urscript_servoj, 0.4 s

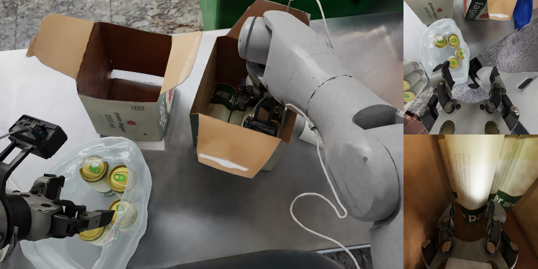R joints 28 -95 -80 -50 -85 -35 -55, 546 -177 83, -3 -8 -100, 40 91 -8, 73. L joints 73 44 -97 -130 -65 -4 -46, 309 164 331, 24 -48 -84, -48 -81 33, 86. Camera 180 7 912, 35 -4 -94, -12 -99 0
servoj([0.4943, -1.6512, -1.3914, -0.8688, -1.4789, -0.6130, -0.9648]) # right
rq_move(101) # right
servoj([1.2798, 0.7671, -1.6992, -2.2763, -1.1261, -0.0688, -0.8025]) # left
rq_move(74) # left

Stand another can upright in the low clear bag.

servoj([0.4925, -1.6078, -1.3602, -0.9204, -1.4417, -0.5774, -0.8839]) # right
rq_move(102) # right
rq_move(72) # left
